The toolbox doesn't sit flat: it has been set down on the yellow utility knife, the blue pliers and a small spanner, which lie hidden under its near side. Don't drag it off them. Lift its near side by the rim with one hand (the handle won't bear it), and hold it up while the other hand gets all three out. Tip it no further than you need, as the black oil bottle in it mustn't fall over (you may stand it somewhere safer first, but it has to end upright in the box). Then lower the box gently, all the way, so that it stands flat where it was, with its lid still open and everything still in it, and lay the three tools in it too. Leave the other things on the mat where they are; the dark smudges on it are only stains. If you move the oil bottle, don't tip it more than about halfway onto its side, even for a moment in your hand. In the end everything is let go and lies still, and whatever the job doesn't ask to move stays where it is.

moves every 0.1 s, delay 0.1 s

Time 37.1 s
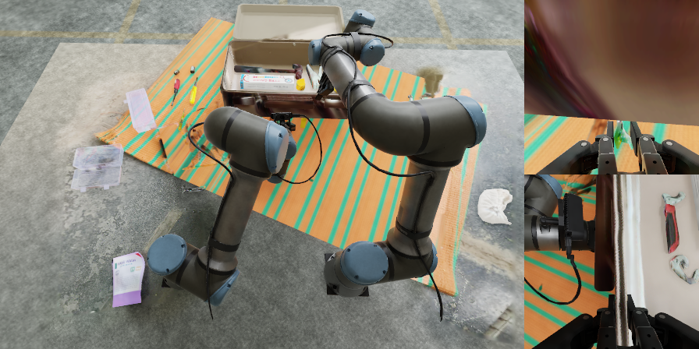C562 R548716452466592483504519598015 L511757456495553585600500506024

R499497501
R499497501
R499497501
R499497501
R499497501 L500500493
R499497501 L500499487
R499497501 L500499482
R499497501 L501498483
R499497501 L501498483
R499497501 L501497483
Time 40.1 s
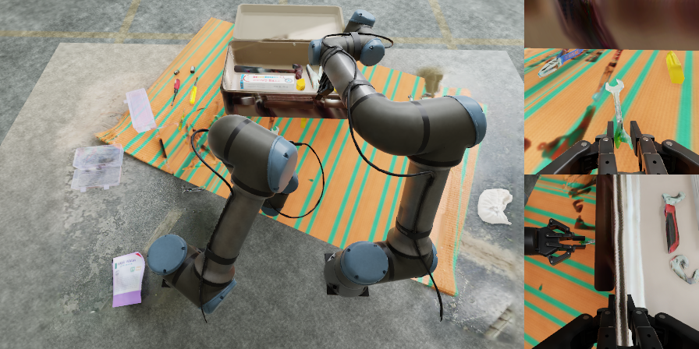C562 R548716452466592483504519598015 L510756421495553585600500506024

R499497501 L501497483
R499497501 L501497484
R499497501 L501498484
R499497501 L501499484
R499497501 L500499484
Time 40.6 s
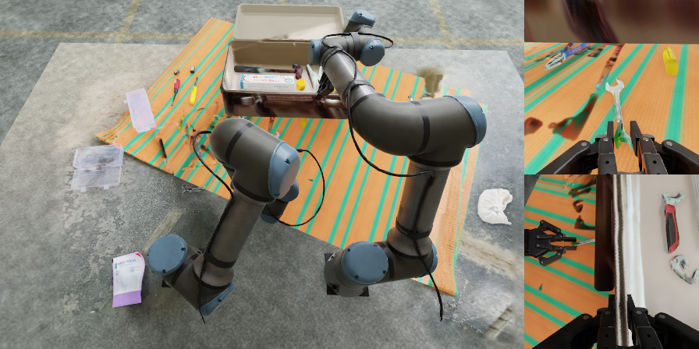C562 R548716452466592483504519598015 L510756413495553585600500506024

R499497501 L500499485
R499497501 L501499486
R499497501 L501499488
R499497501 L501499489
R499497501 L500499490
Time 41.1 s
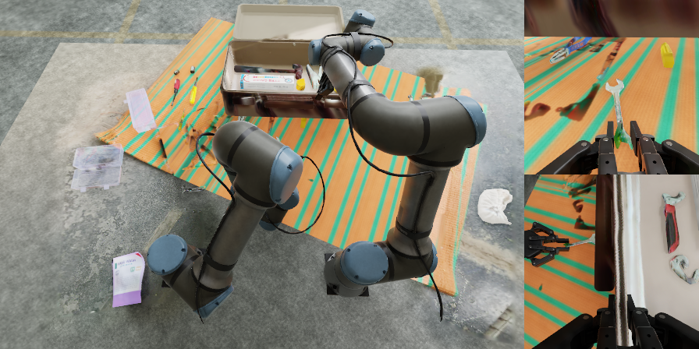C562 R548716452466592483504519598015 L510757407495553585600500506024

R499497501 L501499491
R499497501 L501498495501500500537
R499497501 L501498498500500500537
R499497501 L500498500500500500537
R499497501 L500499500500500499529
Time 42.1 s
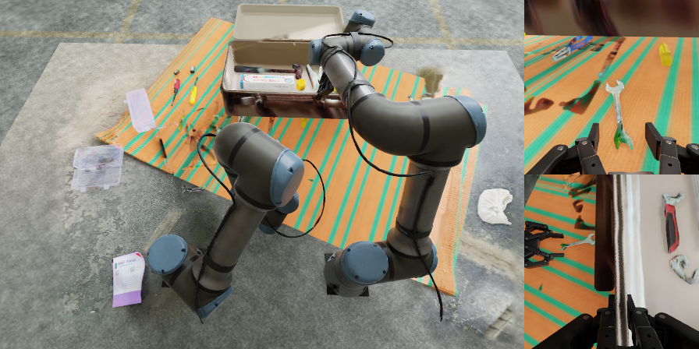C562 R548716452466592483504519598015 L510756405495552585600499506060

R499497501
R499497501
R499497501
R499497501
R499497501 L498487503
R499497501 L495474506
R499497501 L495476505
R499497501 L498489502
R499497501 L500500500
R499497501
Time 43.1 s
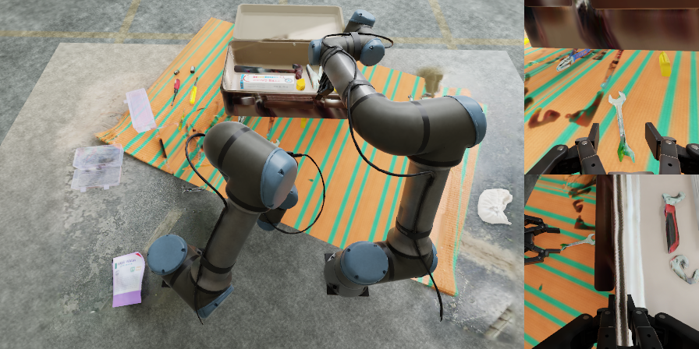C562 R548716452466592483504519598015 L509750406496552585600500506060

R499497501
R499497501
R499497501
R499497501
R499497501 L496500504499500500500
R499497501 L486498515497502500500
R499497501 L470495528496504500500
R499497501 L456490539495506500500
R499497501 L446486542497508500500
R499497501 L440480541498509500500
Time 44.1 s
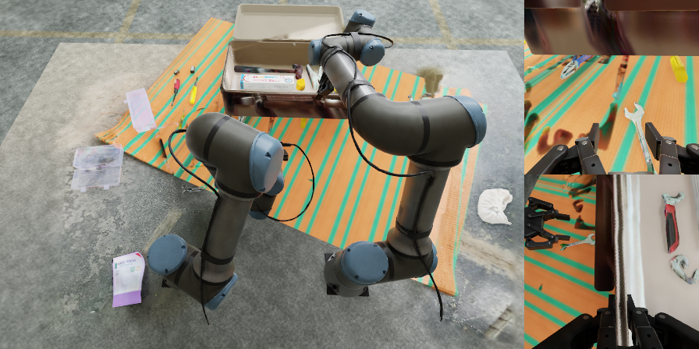C562 R548716452466592483504519598015 L496747419501557582600500499060

R499497501 L439477535501509500500
R499497501 L443475528502508500500
R499497501 L454478519504507500500
R499497501 L470484511503505500500
R499497501 L487492504
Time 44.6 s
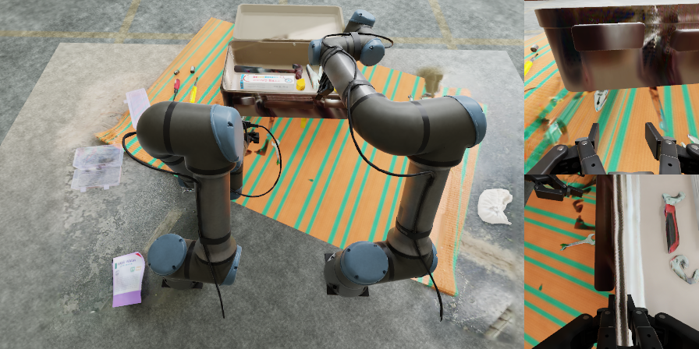C562 R548716452466592483504519598015 L472738431512555583599500486060

R499497501 L496497501
R499497501 L499500499
R499497501
R499497501
R499497501
R499497501
R499497501
R499497501
R499497501 L497506515
R499497501 L489523547
R499497501 L480540575
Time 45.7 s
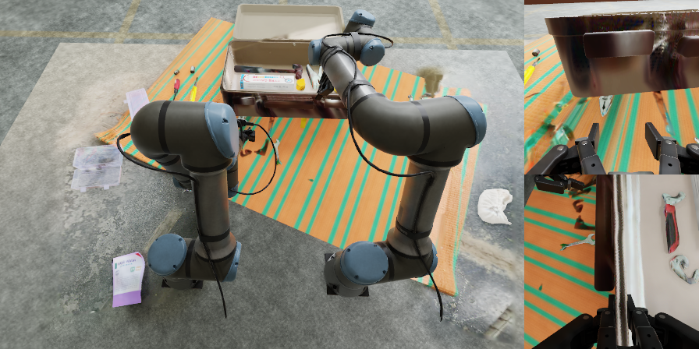C562 R548716452466592483504519598015 L471740437512554583599500486060

R499497501 L479541568
R499497501 L488524535
R499497501 L497508509
R499497501
R499497501
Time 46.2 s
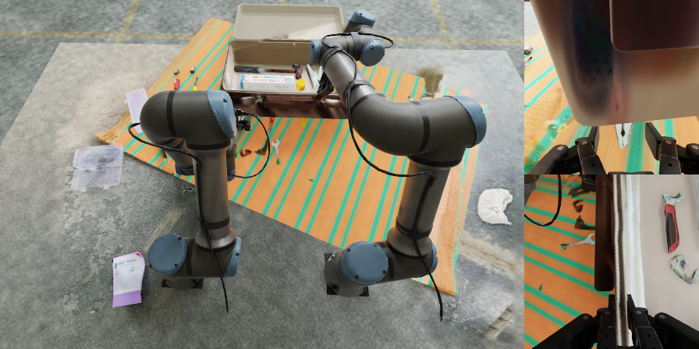C562 R548716452466592483504519598015 L466750454512555583599500486060

R499497501
R499497501
R499497501
R499497501
R499497501
R499497501 L501504504
R499497501 L503508508500501500500
R499497501 L504511512500502500500
R499497501 L504511512500503500500
R499497501 L504511512
R499497501 L502508508
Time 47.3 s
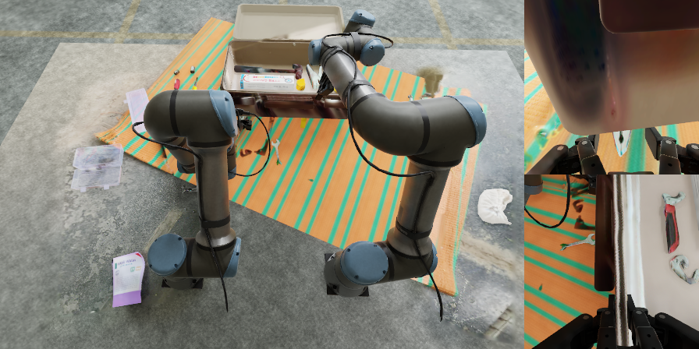C562 R548716452466592483504519598015 L468754459514555583599500483060

R499497501 L501506505
R499497501 L500505502
R499497501 L500504502500501500460
R499497501 L500502501500501500460
R499497501 L500500500500501500460
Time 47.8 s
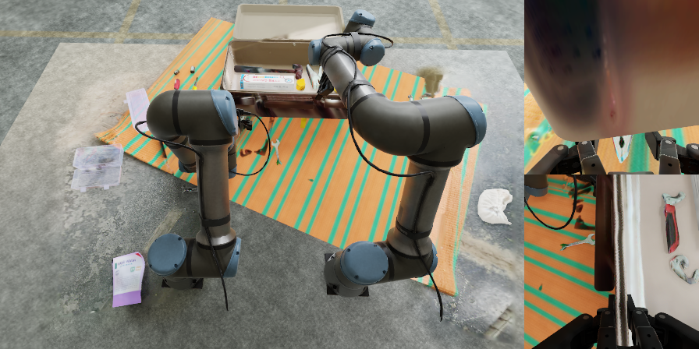C562 R548716452466592483504519598015 L468756460515555582598500482046

R499497501 L499500500500500500460
R499497501 L499500500500500500470
R499497501 L499500500500500500470
R499497501 L500500500500500500470
R499497501
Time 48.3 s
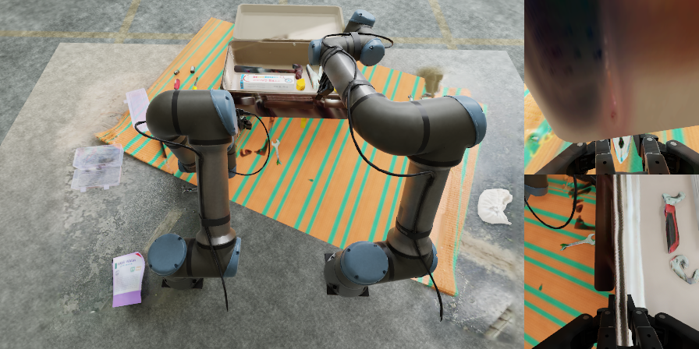C562 R548716452466592483504519598015 L468756460515555582598500482031

R499497501
R499497501
R499497501
R499497501 L500499494500498500490
R499497501 L500499488500495500490
R499497501 L500498483500494500490
R499497501 L500497484500494500490
R499497501 L500497484500494500490
R499497501 L500497484501494500490
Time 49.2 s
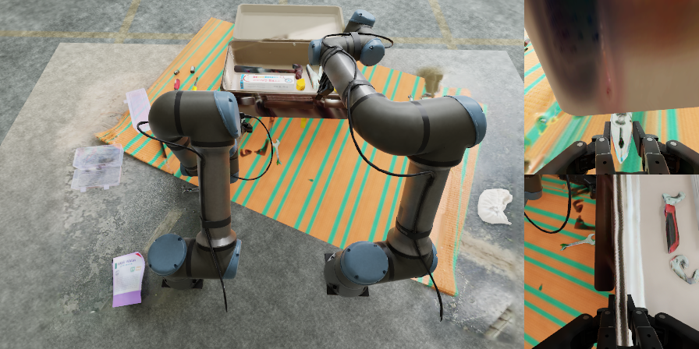C562 R548716452466592483504519598015 L468756454508555583600500491031

R499497501 L500497484501494500490
R499497501 L500497489501496500490
R499497501 L501497489
R499497501 L501497487
R499497501 L501498483
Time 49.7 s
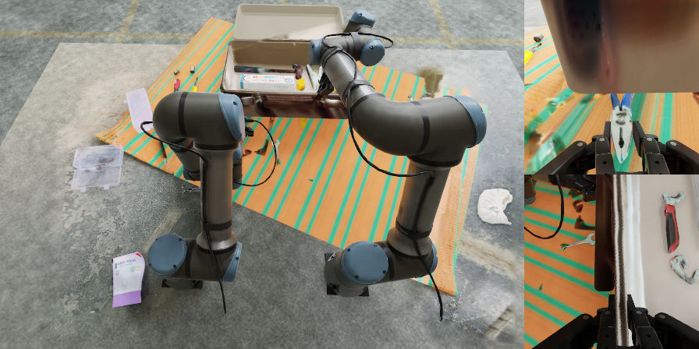C562 R548716452466592483504519598015 L468756447503555584600500496031

R499497501 L500498484
R499497501 L500498484
R499497501 L500498484
R499497501 L501498484
R499497501 L501498489
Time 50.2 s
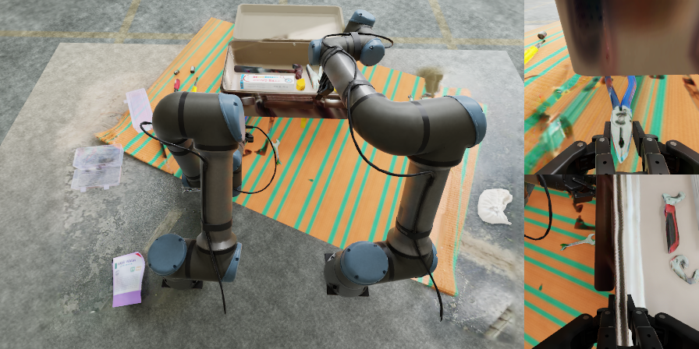C562 R548716452466592483504519598015 L467756440503555584600500496030

R499497501 L501498489
R499497501 L500498488
R499497501 L500498484
R499497501 L501498484
R499497501 L501498484
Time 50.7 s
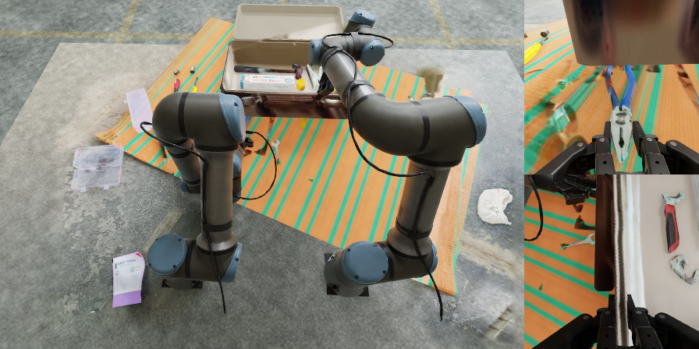C562 R548716452466592483504519598015 L467755434503555584600500496030

R499497501 L501498484
R499497501 L500499484
R499497501 L500499489
R499497501 L500499489
R499497501 L501499487
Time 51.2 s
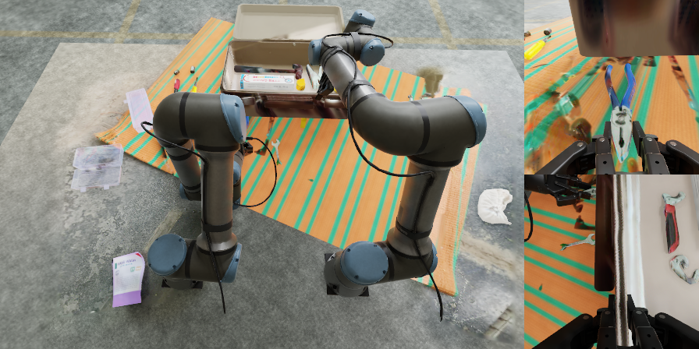C562 R548716452466592483504519598015 L467755428503554584600500496030

R499497501 L501499483
R499497501 L501500483
R499497501 L500500484
R499497501 L500500484
R499497501 L500499484
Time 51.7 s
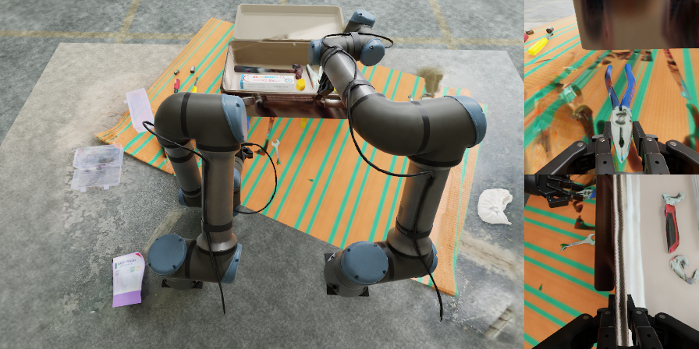C562 R548716452466592483504519598015 L467755420503554584600500496030

R499497501 L501499488
R499497501 L501500488
R499497501 L501500487
R499497501 L500500483
R499497501 L500499484
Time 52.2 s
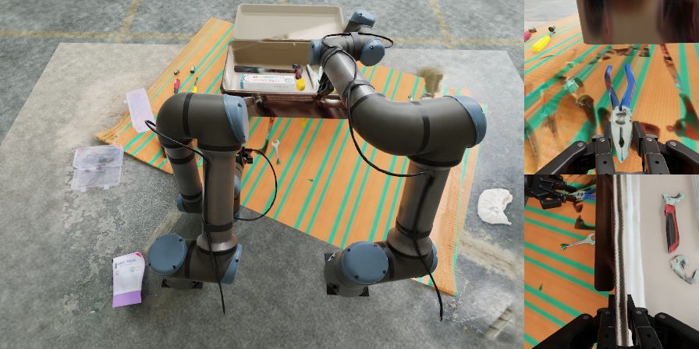C562 R548716452466592483504519598015 L467755413503554584600500496030

R499497501 L500500484
R499497501 L501500484
R499497501 L501500483
R499497501 L500499488
R499497501 L500500488
